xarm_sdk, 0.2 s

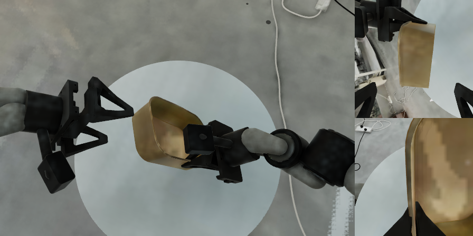R 418 -22 155, -11 78 -62, 99 8 -7, 2. L 461 100 258, 5 -77 -64, -24 61 -76, 89. Base. Camera 299 -15 709, 36 2 -93, -1 -100 -3
right.set_servo_cartesian([417.9, -21.7, 155.3, -173.1, -51.5, 89.4])
right.set_gripper_position(19)
left.set_servo_cartesian([461.2, 99.6, 257.6, -130.1, -8.8, -168.9])
left.set_gripper_position(844)
base.move(0.0, 0.0, 0.0)

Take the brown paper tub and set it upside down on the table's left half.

right.set_servo_cartesian([417.9, -21.7, 155.4, -173.1, -51.5, 89.5])
right.set_gripper_position(9)
left.set_servo_cartesian([462.1, 80.9, 237.5, -129.4, -9.4, -170.0])
